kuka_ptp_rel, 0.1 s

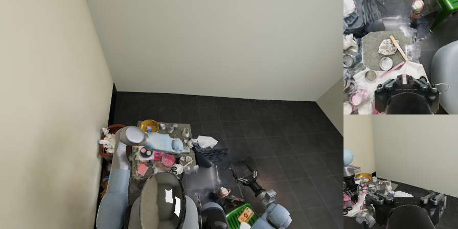R joints -93 70 102 117 28 -29 -74, 304 -454 302, 90 35 -25, 37 -93 4, 103. L joints -47 -91 103 -88 -91 40 15, 411 -95 47, 0 -12 -99, -100 2 0, 11. Camera -55 -10 1253, 62 -1 -78, 2 -100 3

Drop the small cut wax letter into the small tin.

L: PTP_REL {A1 -0.29, A2 0.05, A3 -0.01, A4 -0.04, A5 0.07, A6 0.04, A7 0.25}
L: GRIP(4.4)
